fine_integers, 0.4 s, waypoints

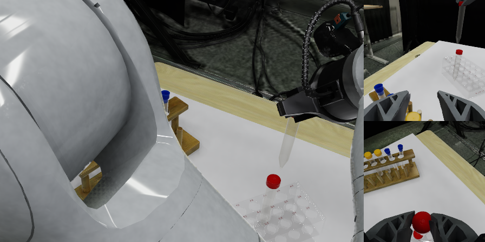R 404 -253 257, 36 55 -75, 80 -60 -6, 20. L 364 37 185, 47 -83 -29, -87 -49 -1, 28. Camera -148 -386 752, 63 36 -69, 49 -87 0
40400,-25266,25679,-23747,-11631,-8512,2013,36437,3733,18519,18416,-10867,13649,2778

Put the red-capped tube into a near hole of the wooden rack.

35889,-16199,23613,-21946,-12365,-8087,1388,32464,-5241,21110,19149,-11422,12677,3572
